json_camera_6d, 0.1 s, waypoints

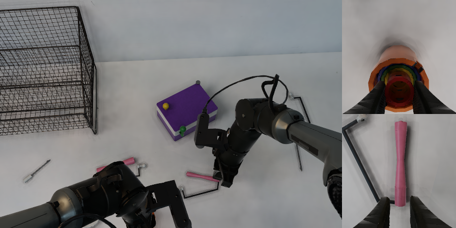R 113 136 773, -21 62 76, 19 -73 65, 18. L -60 216 681, 6 48 88, 27 84 -48, 21. Camera 783, 0 -49 -87
{"right": {"position": [0.113, 0.136, 0.773], "rotation": [-0.960, -0.277, -0.036, 0.187, -0.734, 0.653], "gripper": 0.018}, "left": {"position": [-0.060, 0.216, 0.681], "rotation": [0.962, -0.260, 0.079, 0.266, 0.838, -0.477], "gripper": 0.021}}

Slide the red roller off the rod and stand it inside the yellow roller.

{"right": {"position": [0.113, 0.137, 0.772], "rotation": [-0.959, -0.283, -0.028, 0.197, -0.732, 0.652], "gripper": 0.016}, "left": {"position": [-0.062, 0.219, 0.685], "rotation": [0.954, -0.298, 0.019, 0.270, 0.834, -0.482], "gripper": 0.015}}
